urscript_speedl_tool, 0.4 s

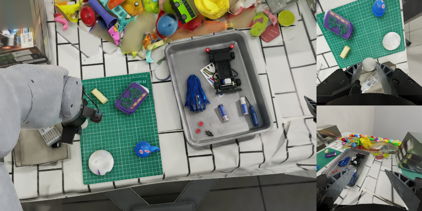R 379 795 236, -40 58 71, 88 2 48, 78. L -206 913 188, 0 100 0, -16 0 -99, 34. Camera 997, 0 97 25, 100 0 0

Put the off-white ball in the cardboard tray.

speedl(in_tool([0.000, 0.000, 0.000, 0.00, 0.00, 0.00]), a=5) # right
rq_move(0) # right
speedl(in_tool([-0.240, 0.096, 0.016, 0.01, -0.01, -0.54]), a=5) # left
rq_move(184) # left
